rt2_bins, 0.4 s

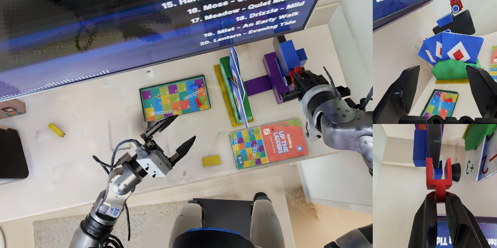R 365 -144 226, 70 17 -69, -30 95 -7, 10. L 272 85 160, 66 -75 -2, -66 -58 -48, 57. Camera 156 -6 850, 18 12 -98, 3 -99 -12

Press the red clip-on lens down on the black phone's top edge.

0 127 128 128 128 129 128 255 128 128 128 128 128 128 74
